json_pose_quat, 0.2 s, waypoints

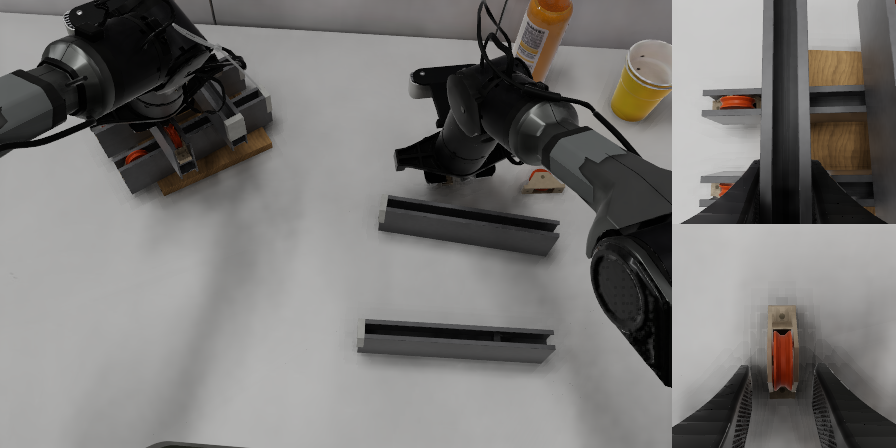R 464 -118 19, 23 4 -97, 22 -98 1, 31. L 453 225 115, 35 34 -87, 63 -78 -5, 21. Camera 25 -23 687, 47 5 -88, 10 -100 0
{"right": {"position": [0.464, -0.118, 0.019], "rotation": [0.007, -0.987, -0.110, -0.117], "gripper": 0.031}, "left": {"position": [0.453, 0.225, 0.115], "rotation": [0.105, -0.914, -0.317, -0.229], "gripper": 0.021}}

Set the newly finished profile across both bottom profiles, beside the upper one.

{"right": {"rotation": [0.008, -0.987, -0.110, -0.117], "gripper": 0.030}, "left": {"position": [0.456, 0.230, 0.112], "rotation": [0.104, -0.910, -0.322, -0.238], "gripper": 0.000}}
